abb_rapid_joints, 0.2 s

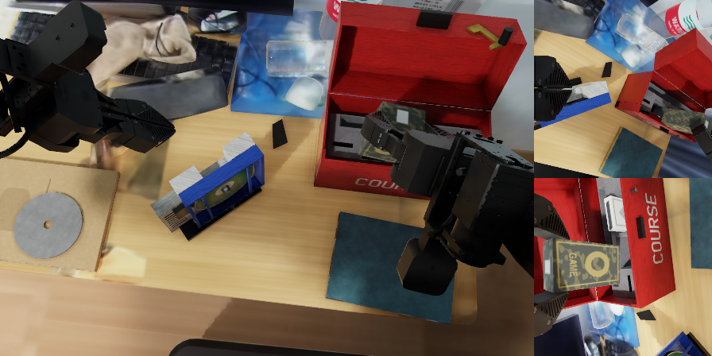R joints -47 -52 51 -135 55 -16 92, 449 -102 256, 67 7 -74, 7 99 15, 62. L joints -50 81 -34 -130 59 64 -42, 399 215 273, 24 -51 -83, -91 -43 0, 2. Camera 155 49 835, 33 4 -94, 11 -99 0
T_ROB_R: MoveAbsJ [-47.4,-51.6,51.4,-135.1,55.4,-15.7,92.3], vmax, fine, tool0;
T_ROB_R: g_MoveTo 61.5;
T_ROB_L: MoveAbsJ [-50.1,80.7,-33.7,-130.0,58.6,63.9,-42.2], vmax, fine, tool0;
T_ROB_L: g_MoveTo 1.8;

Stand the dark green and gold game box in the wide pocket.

T_ROB_R: MoveAbsJ [-51.9,-49.9,57.8,-131.1,61.2,-21.1,93.1], vmax, fine, tool0;
T_ROB_R: g_MoveTo 20.8;
T_ROB_L: g_MoveTo 1.6;
